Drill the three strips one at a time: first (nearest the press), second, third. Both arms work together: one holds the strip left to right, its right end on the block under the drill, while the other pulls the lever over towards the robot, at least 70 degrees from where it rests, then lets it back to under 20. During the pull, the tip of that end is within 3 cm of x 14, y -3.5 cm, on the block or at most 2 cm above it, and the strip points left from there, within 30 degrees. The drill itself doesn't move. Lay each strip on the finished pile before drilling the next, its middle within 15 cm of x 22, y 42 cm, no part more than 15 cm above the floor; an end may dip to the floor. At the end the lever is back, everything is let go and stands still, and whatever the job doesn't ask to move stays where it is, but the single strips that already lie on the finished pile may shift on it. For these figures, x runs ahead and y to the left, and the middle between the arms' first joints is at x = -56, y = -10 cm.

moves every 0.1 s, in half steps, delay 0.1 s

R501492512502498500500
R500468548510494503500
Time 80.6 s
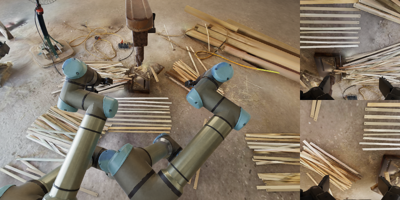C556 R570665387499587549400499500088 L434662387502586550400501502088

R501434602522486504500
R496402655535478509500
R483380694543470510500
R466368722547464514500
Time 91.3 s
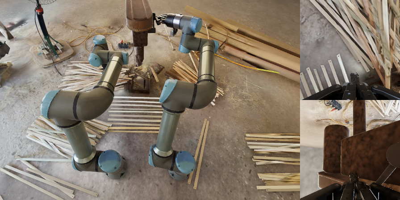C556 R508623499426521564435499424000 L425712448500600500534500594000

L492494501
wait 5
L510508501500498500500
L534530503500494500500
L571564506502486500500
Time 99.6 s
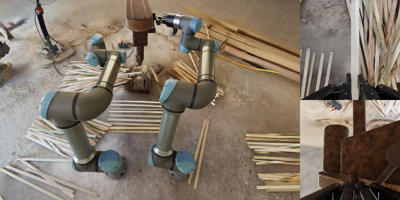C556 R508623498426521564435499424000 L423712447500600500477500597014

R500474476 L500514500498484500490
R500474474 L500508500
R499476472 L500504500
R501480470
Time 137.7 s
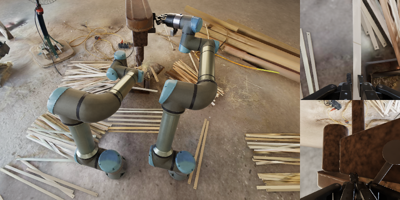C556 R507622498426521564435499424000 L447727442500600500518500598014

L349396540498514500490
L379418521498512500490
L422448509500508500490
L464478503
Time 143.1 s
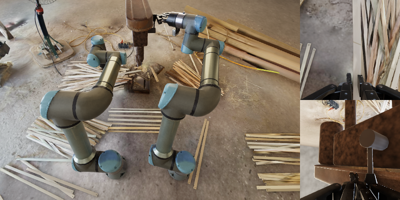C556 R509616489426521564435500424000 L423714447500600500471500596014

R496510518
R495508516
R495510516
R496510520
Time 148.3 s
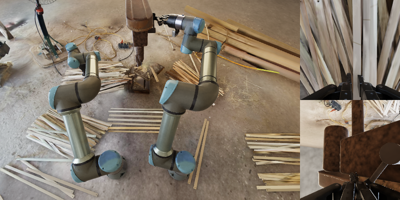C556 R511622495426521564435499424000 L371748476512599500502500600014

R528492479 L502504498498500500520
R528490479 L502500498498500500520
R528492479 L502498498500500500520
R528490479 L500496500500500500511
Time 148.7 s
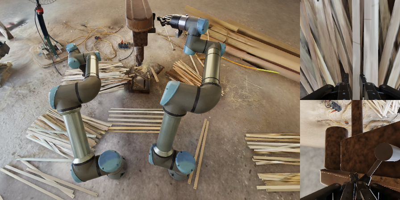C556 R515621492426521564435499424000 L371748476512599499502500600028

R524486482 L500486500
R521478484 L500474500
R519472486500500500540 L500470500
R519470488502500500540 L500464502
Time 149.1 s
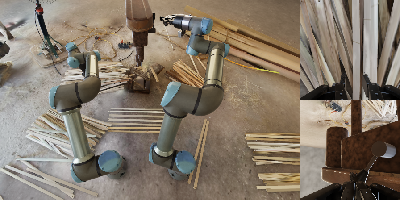C556 R518619489426521564435499424000 L371746476513599499502501600033

R521470488502500500540 L500464500500500500540
R521472488500502500540 L500464500500500500540
R519470486500502498540 L500464500500500500540
R519470486500502498540 L500462500502500500540
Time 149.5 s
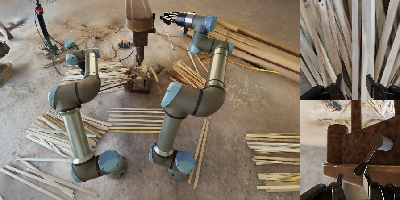C556 R522613486426521564435499424052 L371740476513599499502501600058

R519470486500500500535 L500464500502500500530
R519470486500500500522 L500462500500500500519
R519470486500500500509 L500464500500500500507
R519470486 L500464500
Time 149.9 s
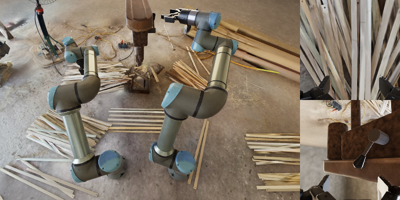C556 R524608484426521563435500424088 L371733476513599500502500600088

R513480491 L500480500
R508490495 L500486500
R504498500 L500496500
R504498500
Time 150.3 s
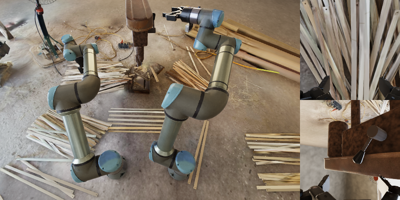C556 R526606483426521563435500424088 L371731476513599500502500600088

R504498500
R504498500
R504498500
hold
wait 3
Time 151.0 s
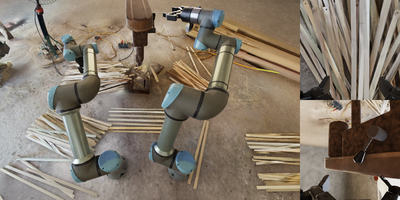C556 R526606483426521564435500424088 L371731476513599500502500600088

hold
hold
hold
hold
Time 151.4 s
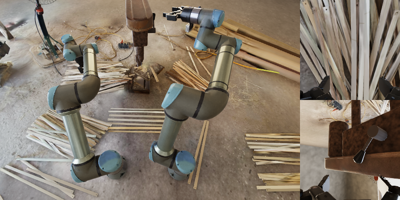C556 R526606483426521564435500424088 L371731476513599500502500600088

hold
hold
hold
hold
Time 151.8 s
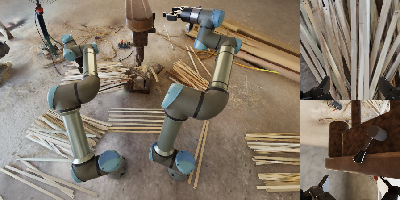C556 R526606483426521564435500424088 L371731476513599500502500600088

hold
hold
hold
hold
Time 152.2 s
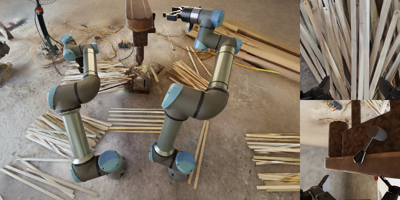C556 R526606483426521564435500424088 L371731476513599500502500600088

done
